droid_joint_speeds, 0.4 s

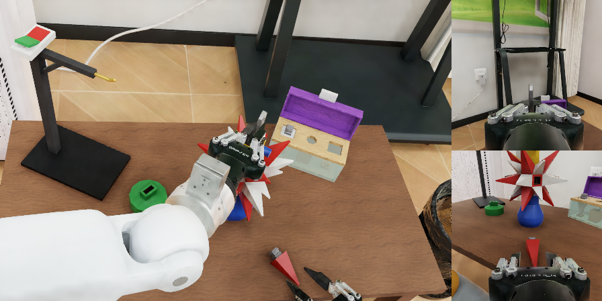R joints -23 33 -96 110 37 34 54, 319 -120 302, 82 46 -35, 49 -87 0, 44. L joints 10 -38 65 -121 -60 -7 -40, 498 -25 534, 81 -57 -17, -57 -82 1, 7. Camera 3 199 1130, 58 -21 -79, -13 -98 16

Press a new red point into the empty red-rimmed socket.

[0.04, 0.04, 0.09, -0.13, 0.14, -0.02, -0.29, 0.56, 0.00, 0.00, 0.00, 0.00, 0.00, 0.00, 0.00, 1.00]
